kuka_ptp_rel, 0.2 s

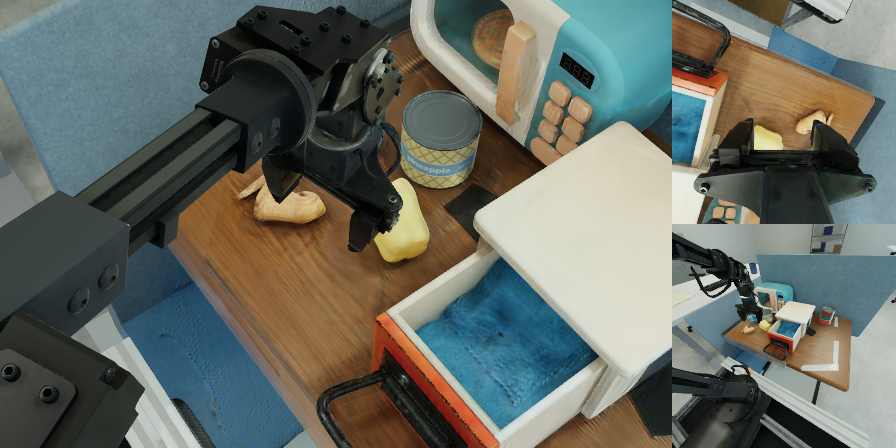R joints 27 -9 30 7 63 -1, 216 125 126, -6 17 -98, -39 90 18, 51. Camera 32 -154 593, 33 47 -82, 82 -57 0

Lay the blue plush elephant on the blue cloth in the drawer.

PTP_REL {A1 2.16, A2 5.64, A3 -5.87, A4 -1.22, A5 -0.57, A6 8.76}
